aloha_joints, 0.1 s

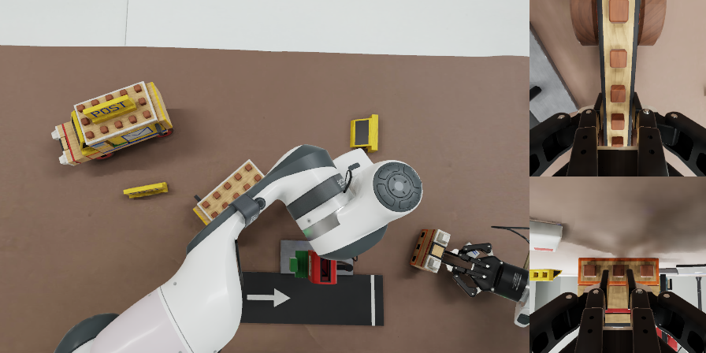R joints -39 5 2 -151 67 112 25, 385 -448 30, 36 79 -50, -91 41 0, 20. L joints -37 54 -31 -53 24 106 -128, 507 -198 88, 0 -6 -100, 94 -35 2, 32. Camera 450 10 878, 15 -2 -99, 0 -100 2
[-0.651, 0.950, -0.541, -0.930, 0.421, 1.844, -2.238, 0.36, -0.685, 0.090, 0.029, -2.642, 1.162, 1.952, 0.436, 0.23]

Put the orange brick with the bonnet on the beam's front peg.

[-0.654, 1.008, -0.515, -0.894, 0.443, 1.855, -2.225, 0.00, -0.685, 0.091, 0.029, -2.641, 1.162, 1.952, 0.435, 0.23]
